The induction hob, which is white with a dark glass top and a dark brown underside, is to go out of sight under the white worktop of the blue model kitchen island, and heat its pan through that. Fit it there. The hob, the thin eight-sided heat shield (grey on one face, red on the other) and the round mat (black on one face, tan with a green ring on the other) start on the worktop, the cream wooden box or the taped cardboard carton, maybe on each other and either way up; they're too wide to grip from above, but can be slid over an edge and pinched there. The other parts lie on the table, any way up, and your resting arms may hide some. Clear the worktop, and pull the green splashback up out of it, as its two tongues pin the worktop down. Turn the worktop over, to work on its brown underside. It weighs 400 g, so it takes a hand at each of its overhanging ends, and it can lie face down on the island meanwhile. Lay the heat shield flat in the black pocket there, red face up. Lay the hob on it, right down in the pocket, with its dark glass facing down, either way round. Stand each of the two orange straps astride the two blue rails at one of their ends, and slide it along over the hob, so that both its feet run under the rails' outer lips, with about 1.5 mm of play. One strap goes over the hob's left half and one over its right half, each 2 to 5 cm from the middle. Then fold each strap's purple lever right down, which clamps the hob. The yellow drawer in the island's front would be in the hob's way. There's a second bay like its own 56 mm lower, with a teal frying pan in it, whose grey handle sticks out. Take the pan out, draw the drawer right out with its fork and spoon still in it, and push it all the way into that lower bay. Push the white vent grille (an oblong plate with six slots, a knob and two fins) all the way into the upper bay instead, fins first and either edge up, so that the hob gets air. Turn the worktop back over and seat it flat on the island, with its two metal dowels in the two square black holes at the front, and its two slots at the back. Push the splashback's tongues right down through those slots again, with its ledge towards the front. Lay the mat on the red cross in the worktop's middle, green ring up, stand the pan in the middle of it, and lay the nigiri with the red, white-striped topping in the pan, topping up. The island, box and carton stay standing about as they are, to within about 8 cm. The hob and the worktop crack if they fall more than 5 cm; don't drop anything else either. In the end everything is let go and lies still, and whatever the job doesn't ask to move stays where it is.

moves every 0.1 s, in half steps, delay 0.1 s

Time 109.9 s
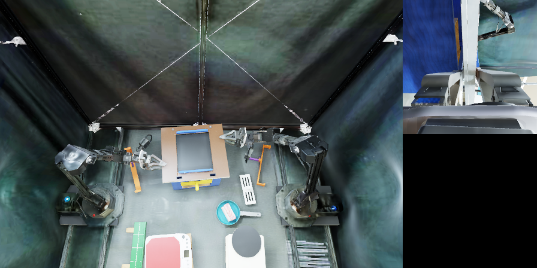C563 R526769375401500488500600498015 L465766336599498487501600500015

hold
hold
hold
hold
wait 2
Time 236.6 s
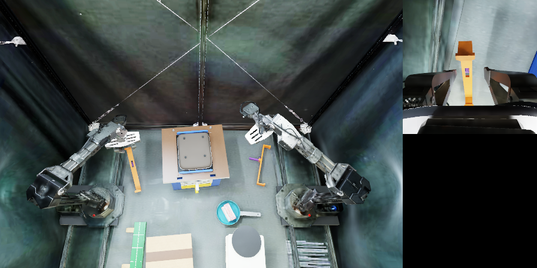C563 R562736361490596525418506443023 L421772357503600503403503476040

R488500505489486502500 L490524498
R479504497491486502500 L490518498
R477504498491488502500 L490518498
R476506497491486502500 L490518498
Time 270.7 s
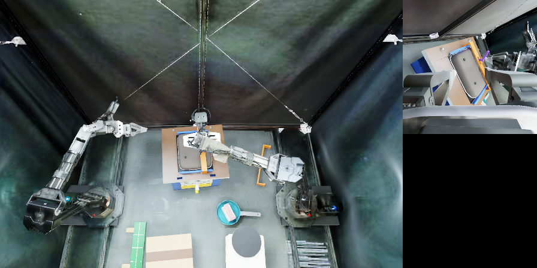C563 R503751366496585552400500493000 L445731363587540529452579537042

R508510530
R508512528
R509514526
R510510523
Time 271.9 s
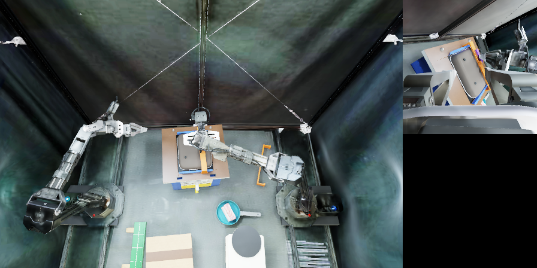C563 R502756370494584554400498492000 L445731363587540529452579537042

R512512514
R512512514
R512512514
R512512514
R512512514
R512512514
R513472491
R517430464
R539440453496508495514
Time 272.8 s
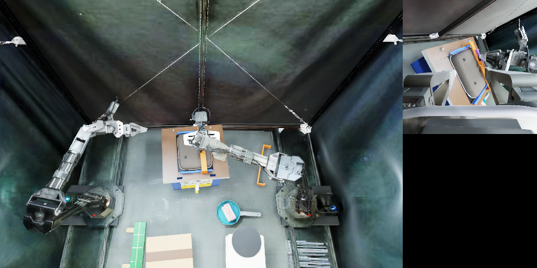C563 R503755369497585553400500494000 L445731363587540529452579537042

R556456452496508501506
R569472464495510504500
R578490478495512504500
R579508482496512501505
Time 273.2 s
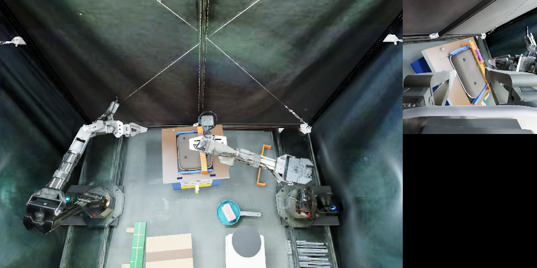C563 R512752361501587549400503497004 L445731363587540529452579537042

R579518485494512500506
R559508495498510501505
R560510499498512501507
R567518495498512501506
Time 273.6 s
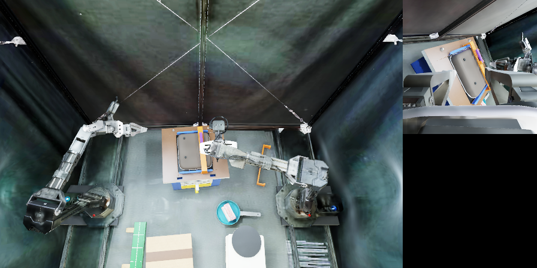C563 R523757357505589546400505502008 L445731363587540529452579537042

R576524493496514501500
R556514497498510501500
R558516497498510501507
R566524494498510501507
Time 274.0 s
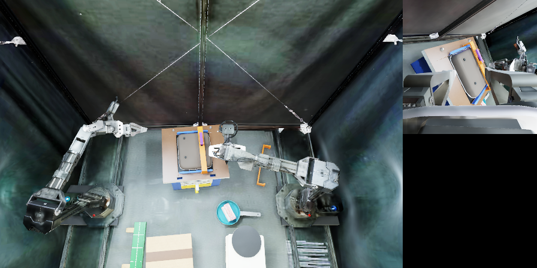C563 R533762354508590543400506507013 L445731363587540529452579537042

R573530490497512503500
R554520496498510501500
R554522496497510500506
R563528494497512500506
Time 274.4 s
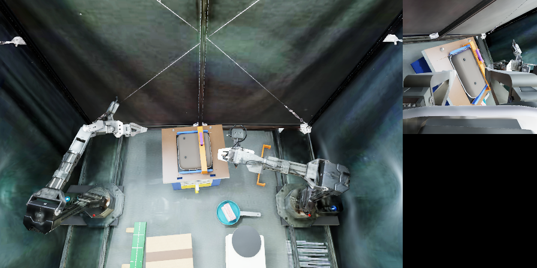C563 R543767352510591541401507510019 L445731363587540529452579537042

R572536491497514500500
R554526496500512500500
R553528494498510501505
R560532490498510501505
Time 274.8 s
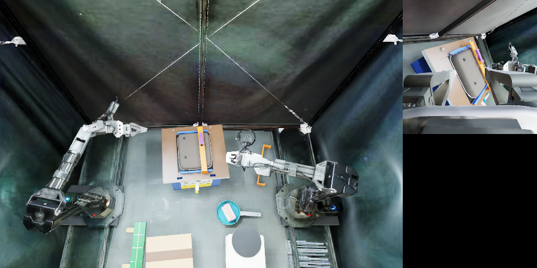C563 R553773349513591538401507515024 L445731363587540529452579537042

R570540490497512500500
R553528494499510498500
R553532494499510498500
R559540492499512498500
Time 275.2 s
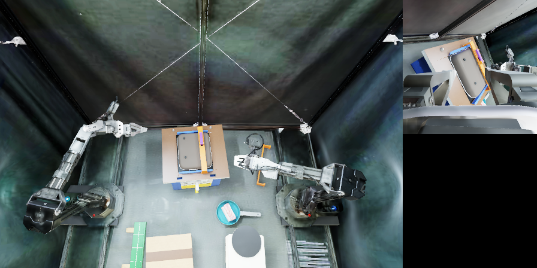C563 R563779347515592536402508519028 L445731363587540529452579537042

R566546491497512500500
R550534494497510500500
R541534499500510500500
R538538502500508500500
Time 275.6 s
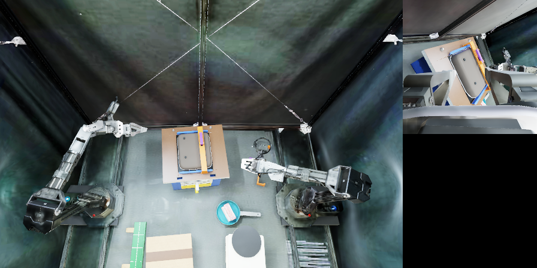C563 R572786344516593534403508523028 L445731363587540529452579537042

R537536503499508498500
R531532505499508498500
R526526506502506499500
R519522507
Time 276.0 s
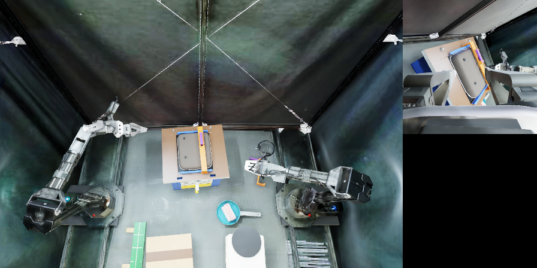C563 R577792344516593533404508526028 L445731363587540529452579537042

R515520508
R512518511
R512518511
R511516509
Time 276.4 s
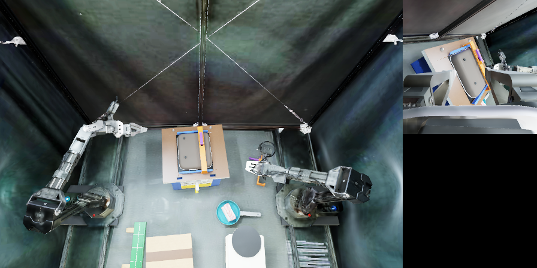C563 R578795344516593533404507526028 L445731363587540529452579537042

R511516509
R511516509
R509512508
R508508506
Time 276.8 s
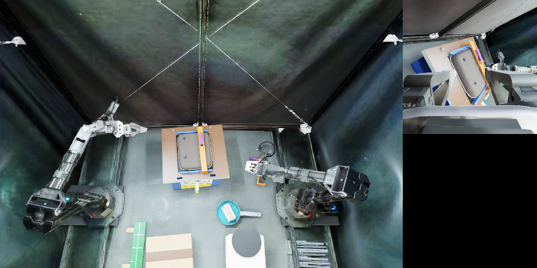C563 R578797345516593533404507526028 L445731363587540529452579537042

R510504505
R510504505
R510504505
R510504505
R508504503
R507502505
R508502506
R510504505499504496500
R508504503
R508502503
R507502505
R507502505
R507502505
R507502505
R507502505
R504502505
R501500504
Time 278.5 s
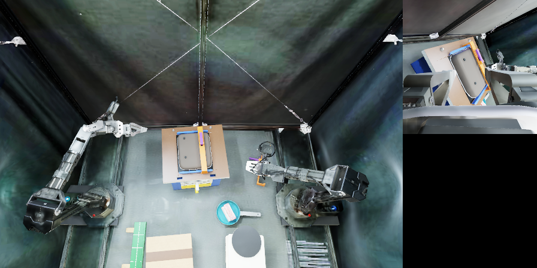C563 R579798345518593532404509527028 L445731363587540529452579537042

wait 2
R498498504
R498498504
R497498503
R497498503
R497498503
R500512506
R502524511
R502522509
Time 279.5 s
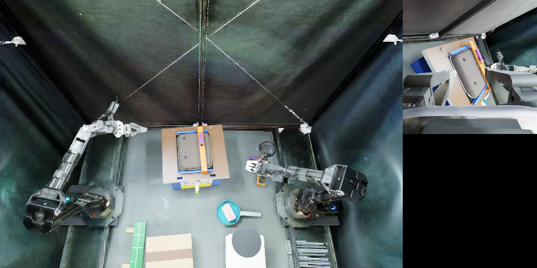C563 R579799347518593533404509527028 L445731363587540529452579537042

R508524506
R507524505
R508524506
R507518505
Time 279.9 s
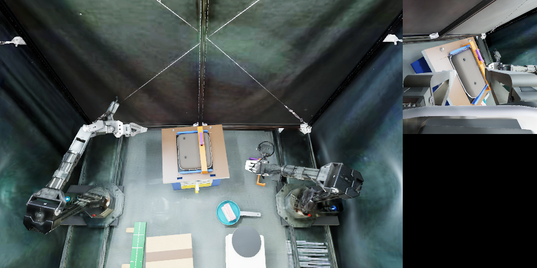C563 R579802348518593533404508527028 L445731363587540529452579537042

R508516503
R507516502
R507516502
R507516502
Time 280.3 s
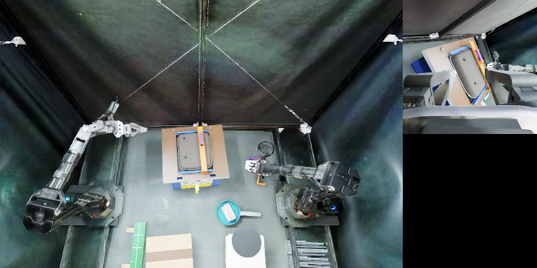C563 R580805349518593533404508527028 L445731363587540529452579537042

R508514501
R507508499
R506506498
R505504496
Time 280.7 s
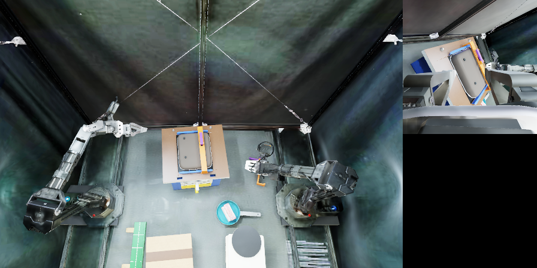C563 R580806350518593533404508527028 L445731363587540529452579537042

R506504498
R506504498
R506504495
R505502496
R506502498
R506502498500502500484
R505502496500502500484
R505502496500502500478
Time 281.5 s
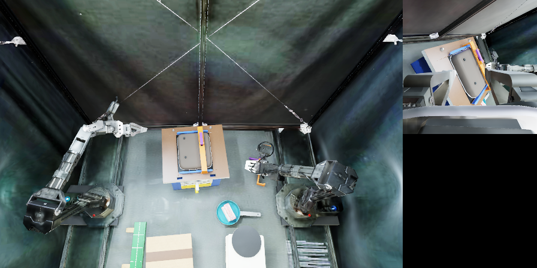C563 R580807350518593533404508528018 L445731363587540529452579537042

R505502496500502500486
R505502496500502500495
R505502496500500500495
R505502496500500500495
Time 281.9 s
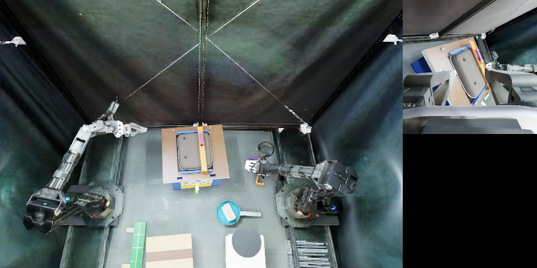C563 R580807350518593533404508528006 L445731363587540529452579537042

R505502496
R506502498
R505502496
R505502496
R505502496
R505502496
R505502496
R505502496
R505502496
R505502496
R505502496
R505502496
R505500496
R505502496
R503502497
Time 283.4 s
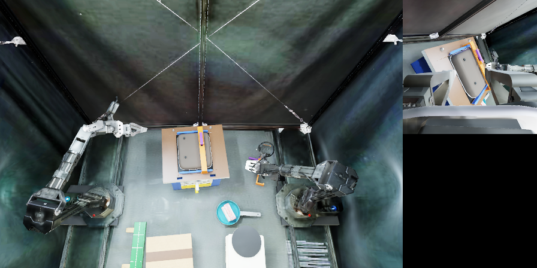C563 R580807349517593533404508528006 L445731363587540529452579537042

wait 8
R503472497 L520484483498498504500
R503442497 L538470467499496508500
R498434501 L544466462502498509500
R480426504504500507495 L544462462505500509500
R467418502506498513495 L540462463505498509500
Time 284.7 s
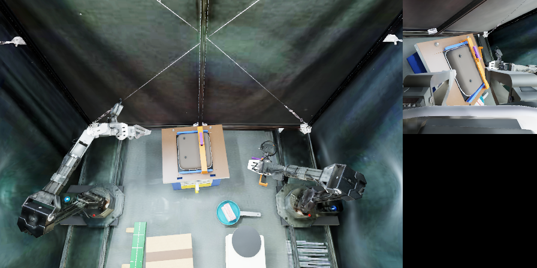C563 R583800348520593532405510529006 L451728358584545530447578533042

R460416500507496515495 L543462464505498509500
R447420493511494519495 L541462465507498508500
R437424488514494522495 L541464465505500506500
R430422486514492525495 L539464466505500506500
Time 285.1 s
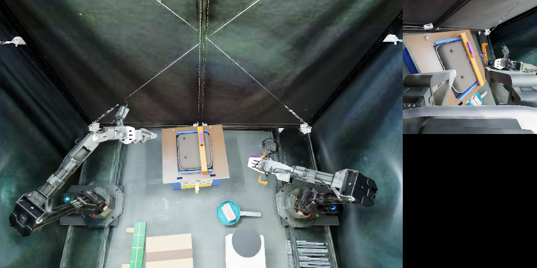C563 R577787346511593536404501528006 L459723351581549531442575532042

R443438491510494521495 L529470475507500505500
R441440490510494521495 L529472475507498505500
R434434488511494522495 L533470474507498505500
R426426482514492525495 L541466465507500505500
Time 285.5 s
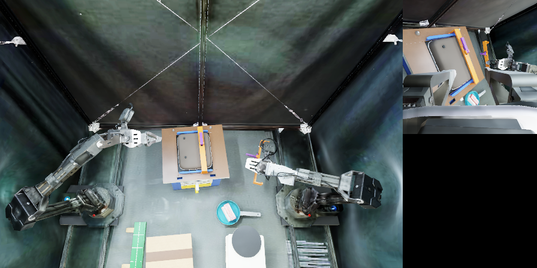C563 R570780343502592540404492525006 L463720346579552533440573531042

R439438487510492521495 L533474474507500505500
R439438487510492521495 L533474474508498503500
R434432488511494522495 L533474474508496503500
R426426482512492526495 L541470465507498505500
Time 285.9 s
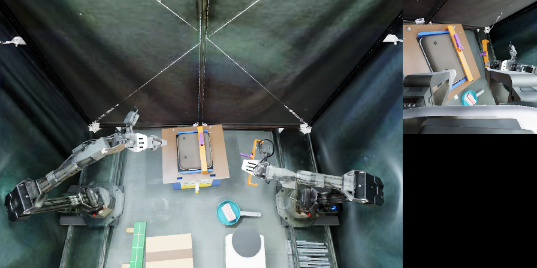C563 R561771340492590544404481521006 L469716341577553535437571530042

R440438485510494521495 L532474473508500503500
R439436484510494521495 L532476475508498503500
R436430484510494523495 L533474474507496502500
R426426479512492526495 L541472465508496503500
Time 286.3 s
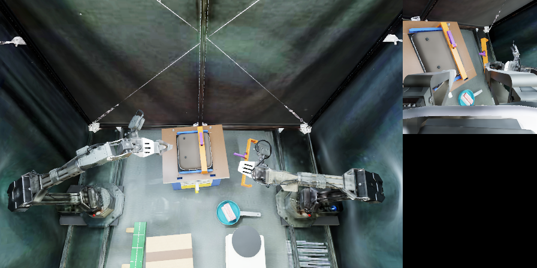C563 R552763337481586547406470518006 L475713335575555537435570530042

R440440483510492521495 L532476473508498503500
R440438483510492521495 L529476472510496502500
R435432482511492522495 L533472471508492501500
R427424476511492525495 L538470462508494501500
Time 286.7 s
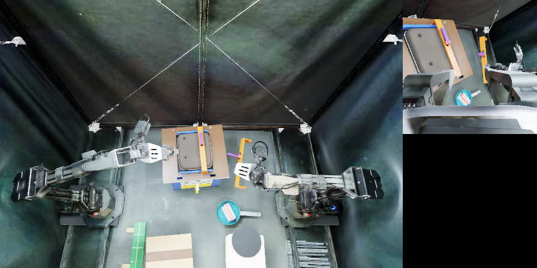C563 R543755333471581551410459513006 L481710330573556540432567529042

R441436480510492521495 L531476471508496501500
R441436480510492521495 L529476472510494499500
R435430479510494523495 L533474471510490499500
R428420475509492526495 L541472462510490499500
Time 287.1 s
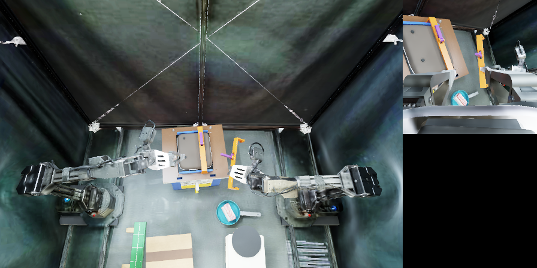C563 R534747330462576553414450509006 L487708324570556545430566528042

R442434479508492522495 L531476471510494499500
R443432480510492521495 L529478478510492499500
R436428478510494523495 L531478481510490497500
R431420472512492526495 L538480473511488498500
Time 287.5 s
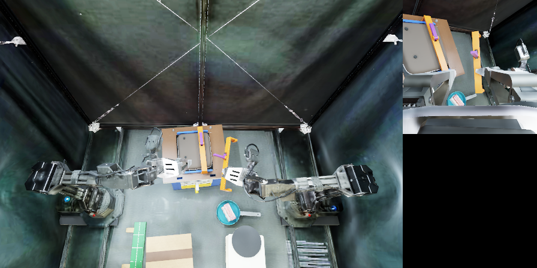C563 R525739326453569555419441504006 L493707319567555550428564527042

R445432476510492521495 L529482478509492498500
R449434478510494521495 L523486493507494496500
R452436484508494519495 L519490507507494496500
R453438482508494519495 L519492510506496498500
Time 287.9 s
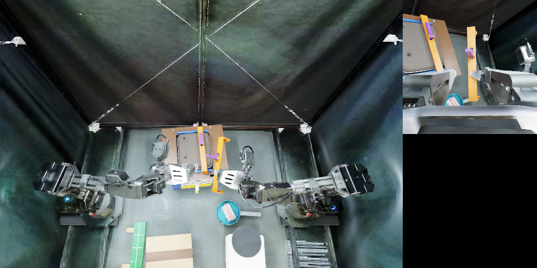C563 R517731322445562556425434499006 L498707315564554555426562526042

R459442483507494518495 L516492510505496496500
R466448485506496516495 L511490509505496496500
R475456490505496515495 L506486510505498496500
R479458491505496512495 L505486512503498495500
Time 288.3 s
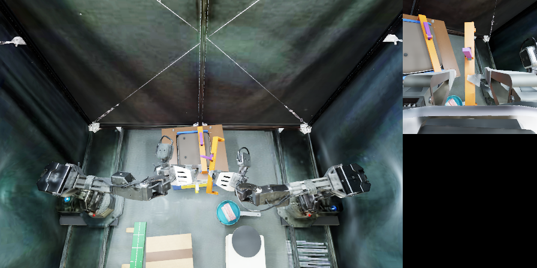C563 R512726320440556557429429496006 L501708315563553556425562525042

R479460491505496512495 L505486515503498495500
R479460491503496510495 L505488515503498495500
R482462492503496510495 L503490516505498496500
R482462492503498510495 L503490513
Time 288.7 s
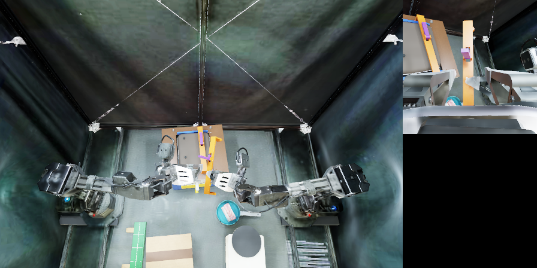C563 R510724319438554557431427495006 L502708316564553556426562526042

R482462492503498510495 L502492514
R484462493503498510495 L502492514
R486464493503496510495 L500492513
R490466495502498509495 L499492511
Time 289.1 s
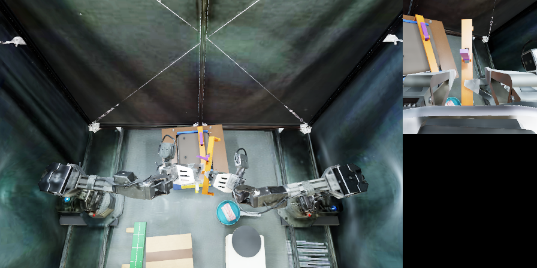C563 R508723318437553557433426494006 L503709316564553556426562526042

R492470497502498509495 L498490513
R493470495501498507495 L498490510
R495470497502498506495 L498490510
R495472497502498506495 L498490510
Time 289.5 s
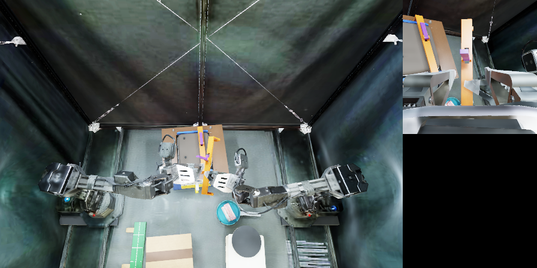C563 R508722318437552557433426494006 L503709317564553556426562526042

R493472495502498506495 L498492510
R493472495502498506495 L496490511
R493472495502498506495 L496490511
R493472498502498506495 L496490511
R493472498502496506495 L496490511
R495472497501496507495 L496490511
R493472495502496506495 L497492508
R495472497502498506495 L497492505
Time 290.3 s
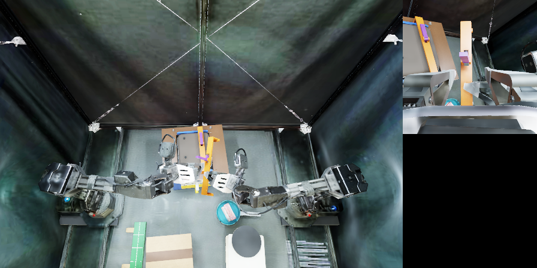C563 R507722317436552557433426494006 L503708317564552557426562526042

R496472498502498506495 L497496503
R494472500502498506495 L498496501
R494472500502498506495 L498496501
R495472497502498506495
R495472497502498506495
R495472497502498506495
R496470498502498506495
R494470500504498507495
R493472498502498506495
R493472498502498506495
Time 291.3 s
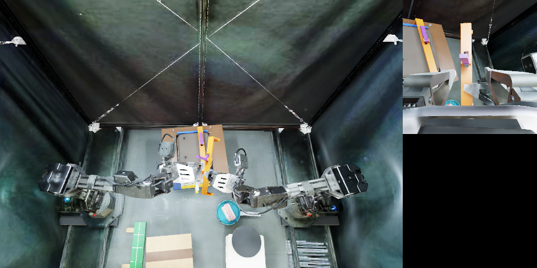C563 R507722318437552557433426494006 L503708318564551558426562526042

R495472497501498507495
R496472498502498506495
R495472497501498507495 L511520509500500494500
R496472498502498506495 L519538516501502492500
R496472498502498506495 L521544519502502493500
R496472498502498506495 L521536519
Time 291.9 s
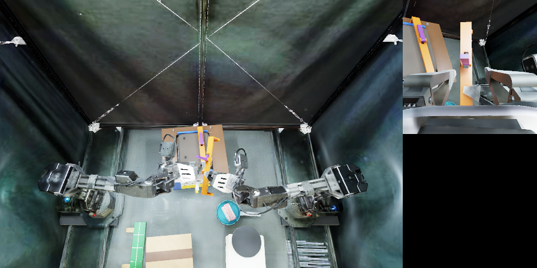C563 R507722318437552557433426494006 L505711320566549557429565526042

R496472498502498506495 L523530517
R496472498502498506495 L523530517
R496478498502498506495 L520530514
R497484497 L516526513
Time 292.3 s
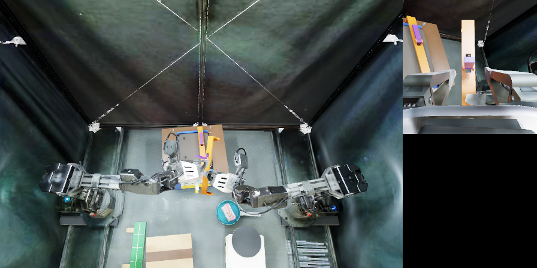C563 R507720318436551557434425493006 L508714323567547558430566527042

R499490498 L515524511
R499492498 L513524510
R499492498 L513524510
R499492498 L513522510
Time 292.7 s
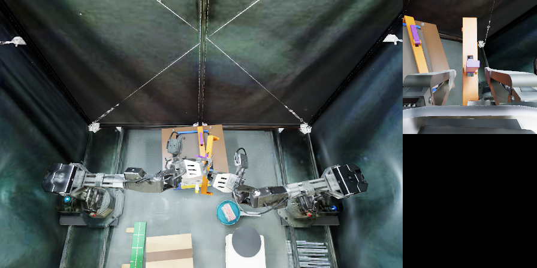C563 R507720318435550557435425493006 L510716325567547558430566527042

R499492498 L511518507
R499492498 L507514502
R500494500 L504512499
R502496499 L504510499
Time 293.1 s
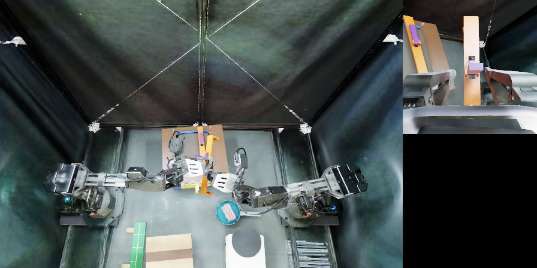C563 R506719317435550557435424492006 L511717326567547558430566527042

R502496499 L504510499
R503496500 L504510499
R503496500 L503508497
R501496502 L504508499
L503506500
L503506500
L502506499
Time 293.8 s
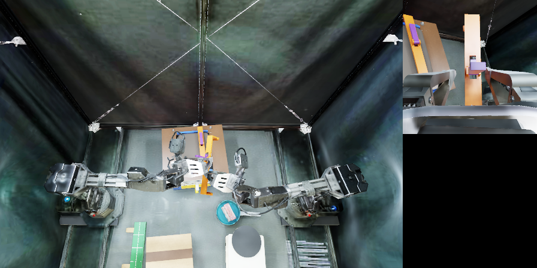C563 R506719317435550557436424492006 L512718326566548558430566527042

L502506499
L502506499
L502506499
L502506499
L502506499
L502506499
L502506499
L502504499
L502504499
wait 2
L499494498501502502500
L496486498504500505500
L495478497504500505500
L496472495504500505500
